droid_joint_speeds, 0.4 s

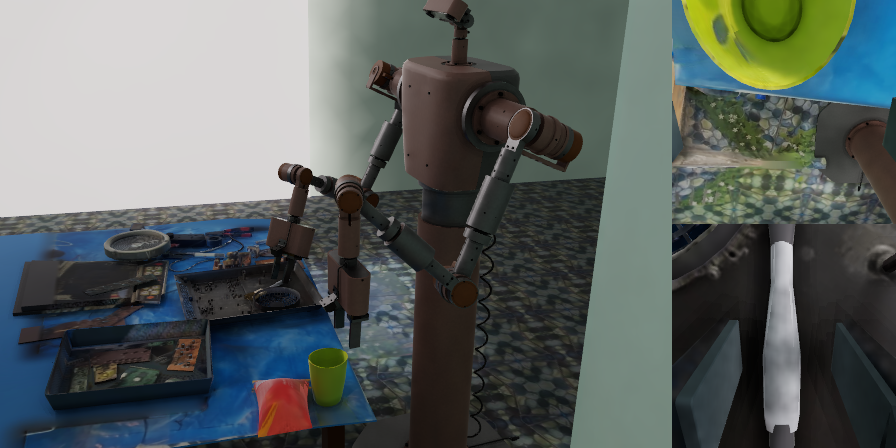R joints 116 -89 -109 -92 14 95 -8, 444 -155 38, 32 19 -93, 52 -86 0, 35. L joints -115 -86 102 -110 -14 131 -19, 454 407 151, 1 -3 -100, 2 -100 3, 78. Camera 932 1683 888, -32 -88 -34, -94 34 0

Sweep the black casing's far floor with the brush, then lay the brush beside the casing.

[0.01, 0.03, -0.05, 0.02, 0.04, -0.04, 0.04, 0.57, 0.00, 0.00, 0.00, 0.00, 0.00, 0.00, 0.00, 0.00]
